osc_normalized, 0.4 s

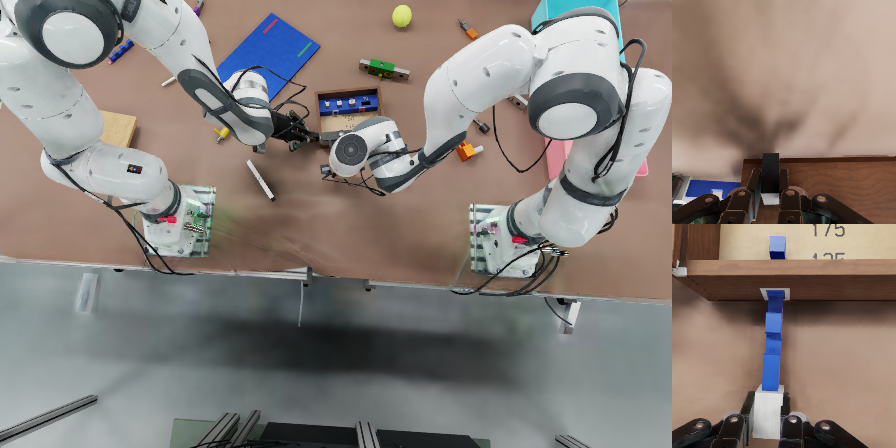R 154 10 16, 23 7 -97, 17 -99 -3, 20. L 261 116 39, 14 -70 -71, 98 18 1, 15. Camera -246 9 1035, 22 1 -98, 6 -100 0

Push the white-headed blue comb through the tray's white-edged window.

[0.016, -0.003, 0.006, -0.008, 0.013, 0.005, 0.99, -0.002, 0.002, 0.000, 0.000, 0.000, 0.000, 1.00]
